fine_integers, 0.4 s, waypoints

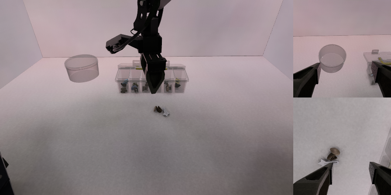R 323 3 82, 0 -1 -100, 98 18 -1, 47. L 270 268 335, 90 -12 -42, -9 -99 10, 69. Camera -101 11 337, 81 1 -59, 1 -100 -1
32287,280,8249,20076,24147,-126,4659,27002,26810,33549,25449,-355,16122,6880

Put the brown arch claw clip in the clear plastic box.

29356,-2734,8479,19235,24799,7,5164,27006,26817,33544,25460,-383,16135,6880
